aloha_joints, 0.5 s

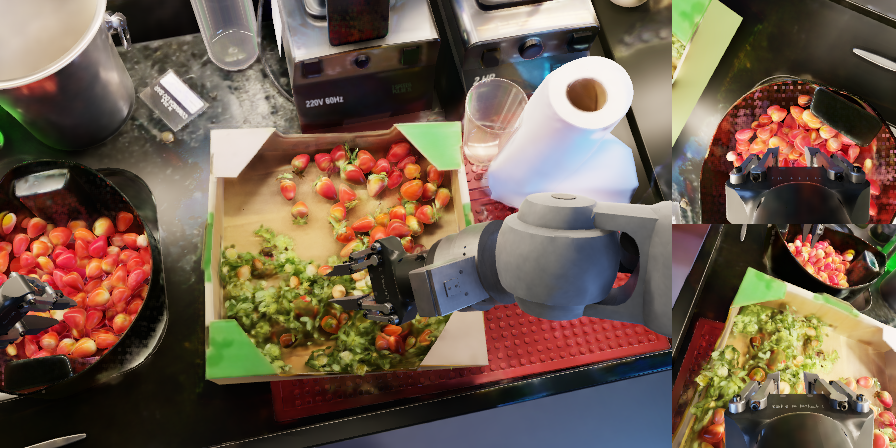R joints -139 -33 88 124 51 -25 -20, 404 -46 69, 27 59 -76, 94 0 34, 28. L joints 130 20 -84 -105 3 -29 60, 460 279 49, 15 -25 -96, -42 86 -29, 32. Camera 229 -10 755, 35 -8 -94, -25 -97 -1
[2.271, 0.341, -1.463, -1.830, 0.044, -0.501, 1.043, 0.31, -2.418, -0.572, 1.542, 2.162, 0.881, -0.436, -0.352, 0.27]

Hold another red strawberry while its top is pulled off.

[2.199, 0.719, -1.572, -1.784, -0.113, -0.501, 1.165, 0.32, -2.260, -0.227, 1.519, 2.107, 0.773, -0.199, -0.747, 0.28]
